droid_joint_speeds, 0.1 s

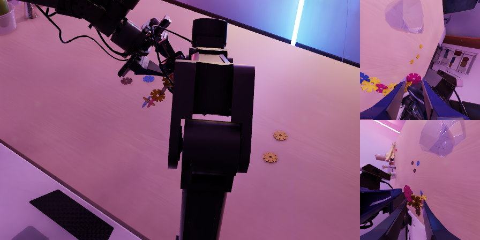R joints 33 87 61 -13 -22 53, 323 -11 162, 36 72 -59, -1 -63 -78, 31. L joints -31 91 69 -20 23 -75, 342 4 174, 36 -70 -62, 38 -50 78, 31. Camera -268 -476 707, 60 45 -66, 60 -80 0

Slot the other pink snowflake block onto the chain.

[-0.01, 0.00, 0.01, -0.02, -0.02, -0.01, 1.00, -0.01, 0.00, 0.00, 0.00, -0.01, 0.00, 1.00]
